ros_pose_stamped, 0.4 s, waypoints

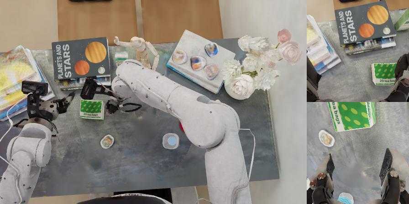R 415 74 106, -18 39 -90, 92 -27 -30, 78. L 461 244 234, 82 -12 -56, -16 -99 -3, 120. Camera 252 -68 1183, 15 -2 -99, -8 -100 1
right_pose: {position: {x: 0.4151, y: 0.0737, z: 0.1059}, orientation: {x: -0.797, y: -0.563, z: -0.041, w: 0.215}}
right_gripper: {position: 0.0776}
left_pose: {position: {x: 0.4607, y: 0.2442, z: 0.2341}, orientation: {x: 0.880, y: -0.081, z: 0.467, w: 0.024}}
left_gripper: {position: 0.1202}

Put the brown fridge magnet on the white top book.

right_pose: {position: {x: 0.2821, y: 0.0919, z: 0.0600}, orientation: {x: -0.898, y: -0.408, z: -0.139, w: 0.094}}
right_gripper: {position: 0.0698}
